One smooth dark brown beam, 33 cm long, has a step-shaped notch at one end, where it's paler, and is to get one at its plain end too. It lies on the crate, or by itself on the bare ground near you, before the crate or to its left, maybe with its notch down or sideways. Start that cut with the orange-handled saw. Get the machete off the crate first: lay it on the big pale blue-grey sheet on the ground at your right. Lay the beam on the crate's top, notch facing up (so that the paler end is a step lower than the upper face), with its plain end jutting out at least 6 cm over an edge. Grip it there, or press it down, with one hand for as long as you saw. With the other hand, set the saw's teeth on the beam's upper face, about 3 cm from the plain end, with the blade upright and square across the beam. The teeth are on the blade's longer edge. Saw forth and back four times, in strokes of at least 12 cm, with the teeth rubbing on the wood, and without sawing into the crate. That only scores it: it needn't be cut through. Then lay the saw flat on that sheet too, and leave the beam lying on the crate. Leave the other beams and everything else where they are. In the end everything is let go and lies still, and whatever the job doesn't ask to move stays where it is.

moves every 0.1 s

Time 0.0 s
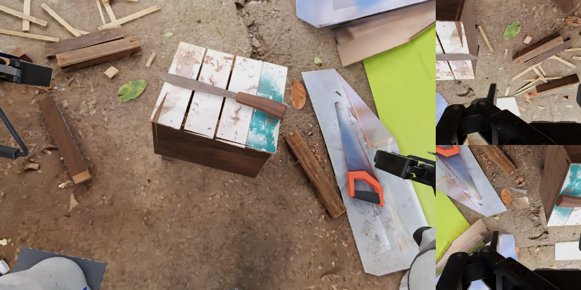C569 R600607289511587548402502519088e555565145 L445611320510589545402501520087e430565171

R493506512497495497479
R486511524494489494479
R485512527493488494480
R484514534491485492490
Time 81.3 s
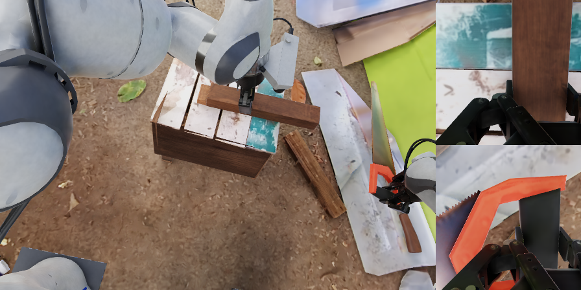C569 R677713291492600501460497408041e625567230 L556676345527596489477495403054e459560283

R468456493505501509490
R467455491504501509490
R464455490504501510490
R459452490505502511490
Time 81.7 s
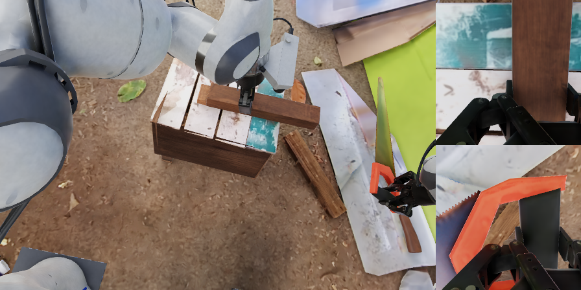C569 R669704289481598505456496410041e621560224 L556676345527596489477495403054e459560283

R468459492504501508490
R467458491504501508490
R464457490504501510490
R459454490505501511490
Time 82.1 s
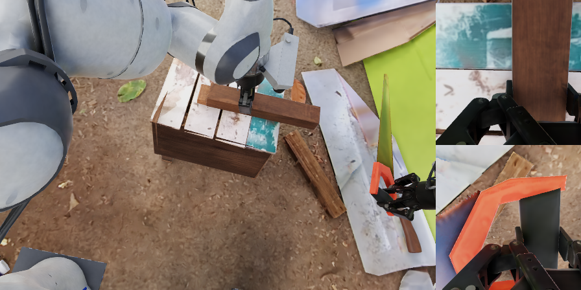C569 R661696286471595508453493412041e616555220 L556676345527596489477495403054e459560283

R468460492504500508490
R467459491504501508490
R464457491505501509490
R460454490505502511490
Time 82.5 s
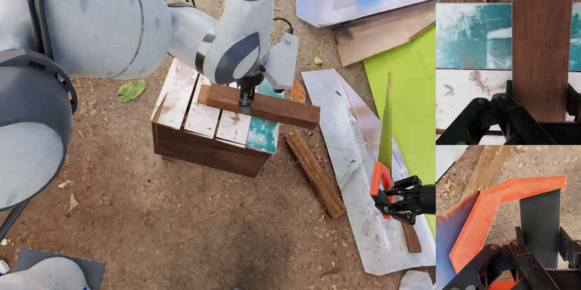C569 R652688284460591511451489413041e609550217 L556676345527596489477495403054e459560283

R468461492505501508490
R468461492505501508490
R465459492505501509490
R460456492505502510490
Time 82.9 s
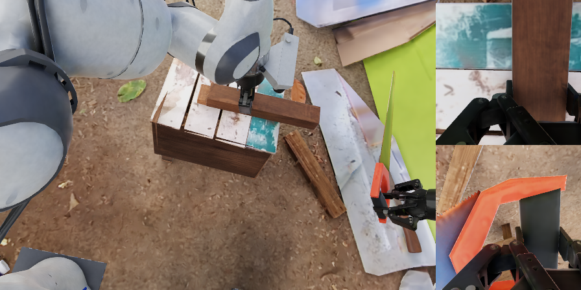C569 R643680280451586514450485415041e602546216 L556676345527596489477495403054e459560283

R469462494505501507490
R468461494505501507490
R465460494506501509490
R460456493506502511490
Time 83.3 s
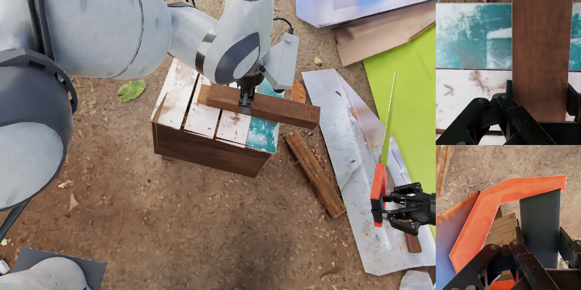C569 R635672278442580516449480416041e595543215 L556676345527596489477495403054e459560283

R469463495506502507490
R469462495506502507490
R467460494507502508490
R462457493507503511490
